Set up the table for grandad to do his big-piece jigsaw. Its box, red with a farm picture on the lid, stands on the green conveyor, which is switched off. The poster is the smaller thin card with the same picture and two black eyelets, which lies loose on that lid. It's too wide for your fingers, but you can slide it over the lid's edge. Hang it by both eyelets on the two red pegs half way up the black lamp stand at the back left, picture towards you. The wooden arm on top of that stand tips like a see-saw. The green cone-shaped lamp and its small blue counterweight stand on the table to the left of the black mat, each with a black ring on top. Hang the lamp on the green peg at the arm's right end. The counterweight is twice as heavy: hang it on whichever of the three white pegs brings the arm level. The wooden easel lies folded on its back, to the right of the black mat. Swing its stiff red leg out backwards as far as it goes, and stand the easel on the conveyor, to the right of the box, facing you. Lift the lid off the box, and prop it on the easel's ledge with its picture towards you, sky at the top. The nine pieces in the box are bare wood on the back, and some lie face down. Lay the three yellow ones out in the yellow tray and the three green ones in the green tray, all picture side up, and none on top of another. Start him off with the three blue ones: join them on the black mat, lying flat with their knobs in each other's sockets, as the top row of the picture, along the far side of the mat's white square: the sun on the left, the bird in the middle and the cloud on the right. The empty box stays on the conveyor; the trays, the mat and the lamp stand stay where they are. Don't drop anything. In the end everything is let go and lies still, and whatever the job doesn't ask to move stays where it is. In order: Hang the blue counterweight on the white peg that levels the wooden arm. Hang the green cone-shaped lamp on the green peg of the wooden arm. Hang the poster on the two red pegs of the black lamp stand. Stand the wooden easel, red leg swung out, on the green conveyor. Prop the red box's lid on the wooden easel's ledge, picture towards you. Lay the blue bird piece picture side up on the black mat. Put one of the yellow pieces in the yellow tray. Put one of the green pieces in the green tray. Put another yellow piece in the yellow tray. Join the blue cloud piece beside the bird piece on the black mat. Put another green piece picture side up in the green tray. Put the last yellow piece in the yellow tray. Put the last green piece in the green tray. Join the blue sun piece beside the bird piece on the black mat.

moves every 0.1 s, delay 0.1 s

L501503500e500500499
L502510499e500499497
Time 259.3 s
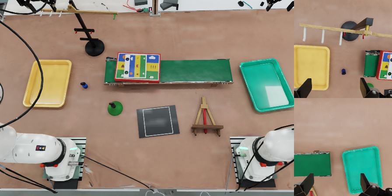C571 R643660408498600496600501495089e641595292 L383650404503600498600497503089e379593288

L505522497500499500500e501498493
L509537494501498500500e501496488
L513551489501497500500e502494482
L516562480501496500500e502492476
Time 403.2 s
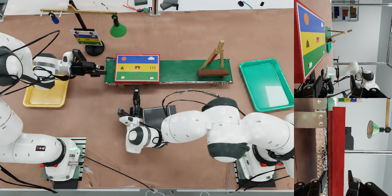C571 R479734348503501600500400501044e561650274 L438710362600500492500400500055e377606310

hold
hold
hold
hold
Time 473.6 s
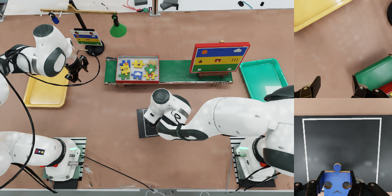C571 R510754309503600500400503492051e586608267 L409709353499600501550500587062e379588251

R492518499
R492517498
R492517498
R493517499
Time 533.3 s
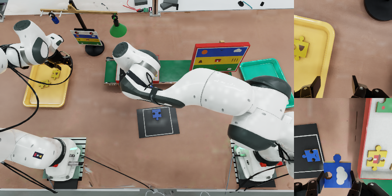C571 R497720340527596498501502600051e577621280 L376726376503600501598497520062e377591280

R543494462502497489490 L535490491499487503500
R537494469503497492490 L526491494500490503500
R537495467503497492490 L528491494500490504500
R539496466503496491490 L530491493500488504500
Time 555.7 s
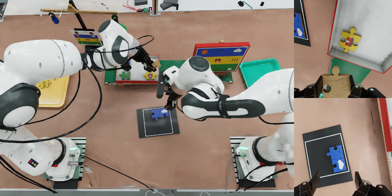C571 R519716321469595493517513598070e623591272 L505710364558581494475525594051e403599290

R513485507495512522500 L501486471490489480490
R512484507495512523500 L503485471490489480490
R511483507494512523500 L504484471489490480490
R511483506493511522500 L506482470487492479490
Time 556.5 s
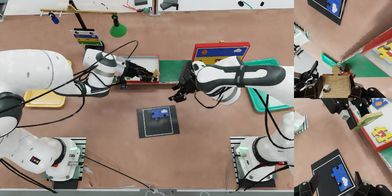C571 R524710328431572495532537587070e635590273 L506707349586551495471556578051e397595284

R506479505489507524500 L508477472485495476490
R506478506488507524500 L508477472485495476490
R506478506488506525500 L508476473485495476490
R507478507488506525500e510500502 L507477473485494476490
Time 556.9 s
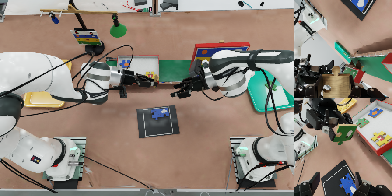C571 R525705331415552493529558576070e639590275 L507703339596528495482575564051e396594284

R508478508488506525500e504501502 L508478474485494475490
R509480510488506524500 L508479474485494475490
R509484512488506523500 L507484484490496482490
R508489513488507522500 L506489493494498488490
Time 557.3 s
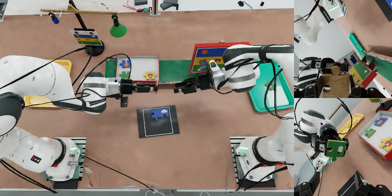C571 R527698333404527493517575564070e640590277 L508699330600507499494585552051e396594284

R507493514488507521500 L507491502498500493490
R506496514489507520500 L508490505499500494490
R497500512493505515500 L508490505499500494490
R489504510497503509500 L509491504499501494490
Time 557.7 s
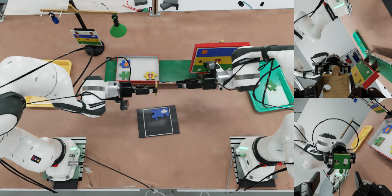C571 R529693335400506497504585552070e635591279 L507699330600505500496586550051e397595285

R483506507499502504500 L508494503499501496490
R481504506 L507497503
R481502505501500502500 L505500503
R482500505 L503500501
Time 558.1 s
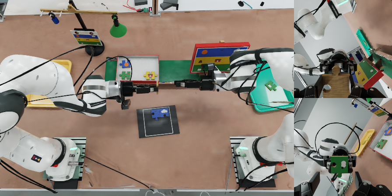C571 R526694336400500500500587549070e627592280 L509697331600501499500587550051e397595287

R484501505
R485503506
R485503505500500501500 L499500498
R487503505 L498499498
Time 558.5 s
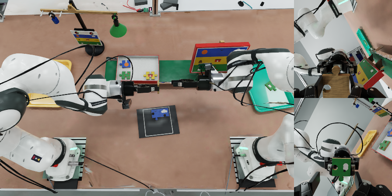C571 R523693337400499500499587549070e624592280 L510697331600501499500587549051e397596288

R490504504 L498499498
R492504504 L498499498
R494503505 L498499498
R494502505 L498499498
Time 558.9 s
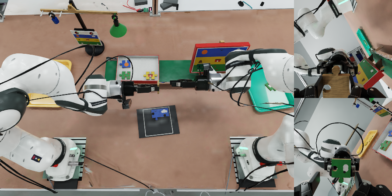C571 R522694337400499500499587549070e622593280 L510697331600501499500587549051e397596288

R494502504 L498499498
R495503503 L498499498
R496503502 L498499498
R498503501 L498499498
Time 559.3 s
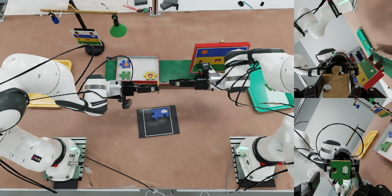C571 R520694338400498500498587549070e620593280 L510697331600501499500587549051e397596288

L498499498
L498499498
R501498500 L498499498
R501497500 L499499499
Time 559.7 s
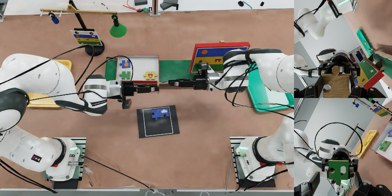C571 R520695338400499499499587549070e619594281 L510697331600501499500587549051e397596288

R501497500
R501497500
R501498500
R491498500
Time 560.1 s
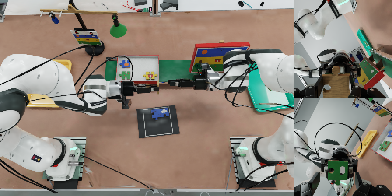C571 R520695338400499499499587549070e619594280 L509697331600501499500587550051e397596287

R483498500
R482499499
R480503499
R481507500
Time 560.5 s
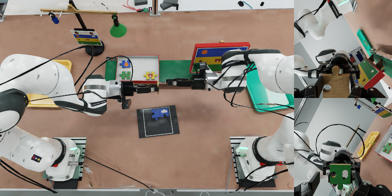C571 R516692338400496500497587549070e617594280 L509697330600501499500587550051e397596287

R482509502
R485510502
R487510502
R488509502
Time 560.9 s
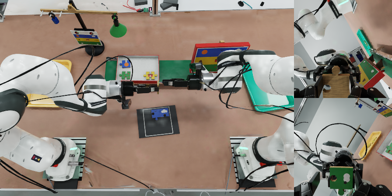C571 R511692337400496500496587549070e615595280 L509697331600501499500587550051e397596287

R489508502
R489508502
R488508502
R490509503500501497500
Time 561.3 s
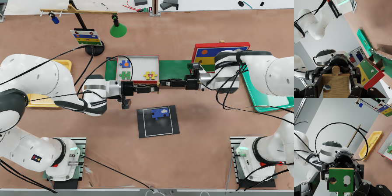C571 R509692337400496499496587549070e613595279 L509697331600501499500587550051e397596287

R493509503500501497500
R496509503500501497500
R498509503500501497500
R498509503500500497500
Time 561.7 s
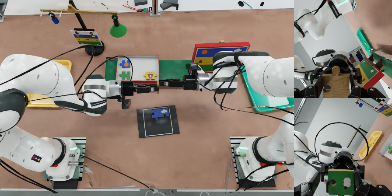C571 R507692337400496500496587548070e612596279 L509697331600501499500587550051e397596287

R498508502500500497500
R498507502
R498505501
R499503500
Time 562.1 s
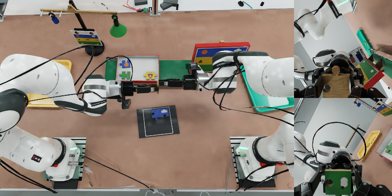C571 R507694338400497500498588548070e611596279 L509697331600501499500587550051e397596287

R500501500500500499460
R500500499500500500460
R501499499500500500460
R501499499500500500460 L501498499
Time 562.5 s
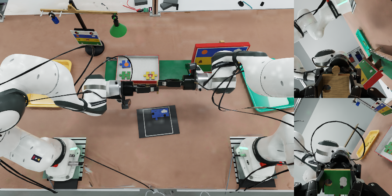C571 R507695338400499500499588548052e610596279 L509697331600502499499587550051e397596287

R501499499500500500460 L502498499
R501499499500500500460 L502498499
R501499499500500500460 L502498499
L502498499
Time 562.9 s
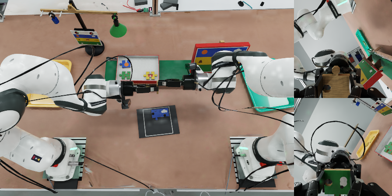C571 R507695338400499500499588548051e610596279 L509697331600502499499587550051e397596287

L502498499
L502498499
L502498499
L502498499
L502498499
L502498499
L502498499
L502498499
L502498499
L502498499
L502498499
L502498499500500499514
L502498499500500499511
L502498499500500499511
L501499499500500499508
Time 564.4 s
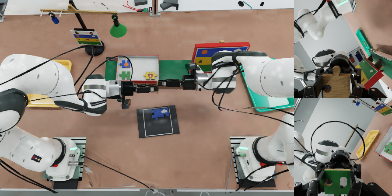C571 R507695338400499500499588548051e610596279 L510696330600500498501587550063e397596287

R501498500 L499503501
R502499500 L499503501
R502499500 L499503501
R502499500 L499503501
R502499500 L499503501
R502499500 L499503501
R502499500 L499503501
L484503501
L469503502501499501500
L454503502
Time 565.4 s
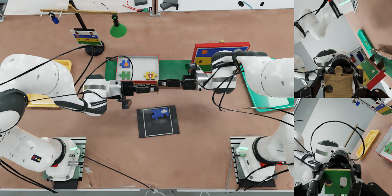C571 R507695338400499500499588548051e611596279 L509697330600500499500587549062e397595287

R501498500 L457500502
R516498499 L463497504505501505500
R530498499502499499490 L472495505508502508500
R544498499 L477493507510503511500
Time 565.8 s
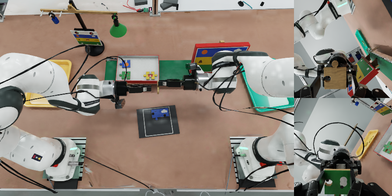C571 R509696338400500500500588548051e613595279 L500699332600502498499586551062e394594286

R539495500 L480495507509502511500
R541493498507500497490 L485495509509502512500
R541494495510499494490 L489497511509502514500
R544494494513498491490 L491498514510503515500
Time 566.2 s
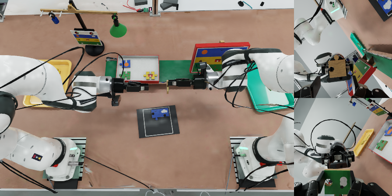C571 R522697338400506499504586551051e623593280 L497698334599512496492581558062e392592281

R548491495514498491490 L494497516511503516500
R550489496515498491490 L496497516511503516500
R550488496515498491490 L498497515511503516500
R550488495515497491490 L498497514511503516500
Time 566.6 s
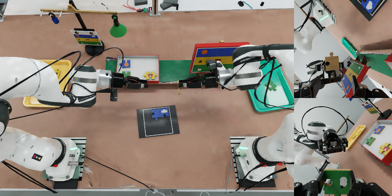C571 R534698338402518498513579560051e640591278 L496699338597525495485573566062e391591278

R549489495515496491490 L498498514511503516500
R548490495514496491490 L497498514511503516500
R547491496513495491490 L497497515510504516500
R547492496512495490490 L497497516510504516500
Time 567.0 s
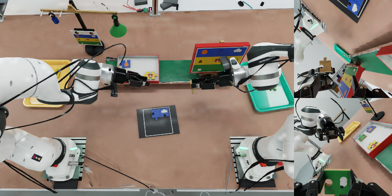C571 R552697337405531497519566573051e662593269 L497699341591540493478562575062e391591275

R546493497512495490490 L497496517511503516500
R546493497511495489490 L497497518511503516500
R546494497511494489490 L498497518511504516500
R546495497510494488490e508508450 L498496518510504515500
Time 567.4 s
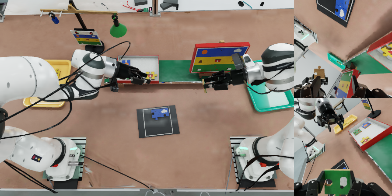C571 R567697336410542495521554582051e672596257 L498700345584554493474551582062e391591275

R547496497510493488490e501507452 L498496519510504515500
R546497496509493488490 L498497520510504515500
R546498495508492488490 L498499521510505515500
R546499494507492488490 L499499522510505515500
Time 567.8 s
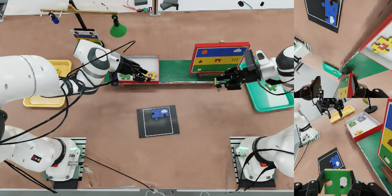C571 R580696337415553496521541589051e674598245 L498699348576565492474541588062e392591274

R546499494507492488490 L501500523509505515500
R545499494507492488490 L502502524509505514500
R545499496507491487490 L503502525509506514500
R545500498507490487490 L504503526509506514500
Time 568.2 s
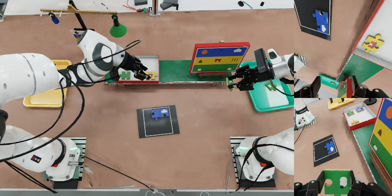C571 R594698337423564496519529594051e673600236 L497699351564576492476529593062e392591275

R544500500506490487490 L504502526508506513500
R545502504506489487490 L505501526508506513500
R546505506506488486490 L505501526508507513500
R544506506505488487490 L505501524507507513500
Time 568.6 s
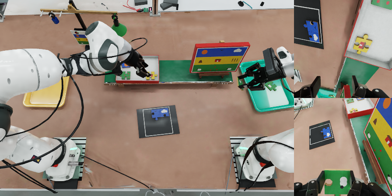C571 R609699338434575497513515598051e670601230 L497700356550586494482517597062e394592279

R544510508504487486490 L504500524506508513500
R546514510503487486490 L503500525506508513500
R545516511502487486490 L503499525505507513500
R546521515501487485490 L503504525506507513500
